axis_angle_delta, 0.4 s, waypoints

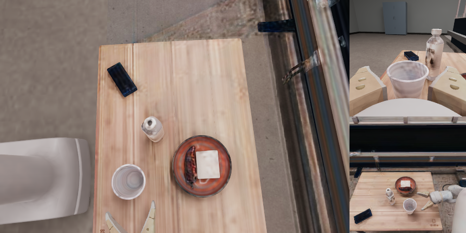R 456 -120 157, -13 99 -9, 99 13 0, 118. Camera 589 -23 810, 3 23 -97, 99 -10 0

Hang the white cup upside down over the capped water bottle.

position: 0.0 0.3 -5.5; rotation: 0.88 -0.43 -0.19 0.2; gripper: 11.1
